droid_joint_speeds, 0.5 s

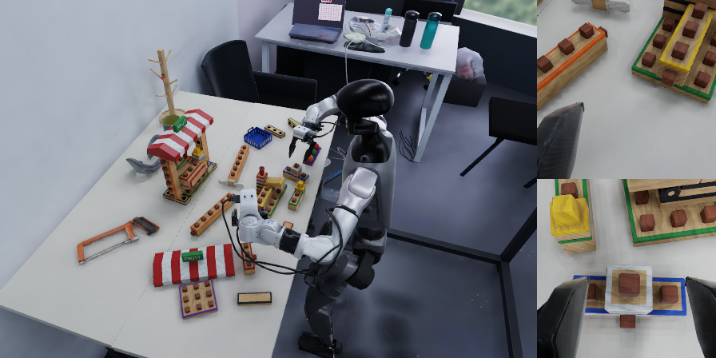R joints -43 -93 50 -20 58 9 43, 231 -132 96, 16 71 -69, 97 -24 -2, 49. L joints -29 65 -5 6 -34 20 -69, 303 170 116, 34 -79 -51, -92 -39 -1, 71. Camera 13 864 972, 23 -68 -70, -95 -31 0

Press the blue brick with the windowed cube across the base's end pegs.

[0.00, -0.01, 0.01, -0.02, -0.01, 0.01, -0.03, 0.39, 0.00, 0.00, 0.00, 0.00, 0.00, 0.00, 0.00, 0.15]
